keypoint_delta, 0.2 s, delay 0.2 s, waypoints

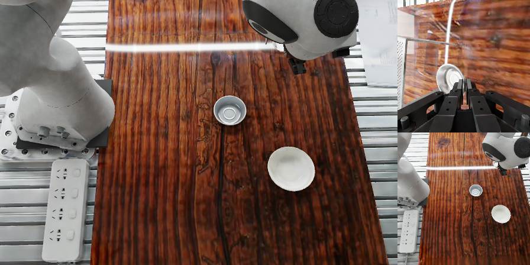R 204 734 503, 3 90 43, 13 42 -90, 5. Camera 800, -1 93 37, 100 1 0

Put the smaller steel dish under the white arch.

R499519507506492511498492521
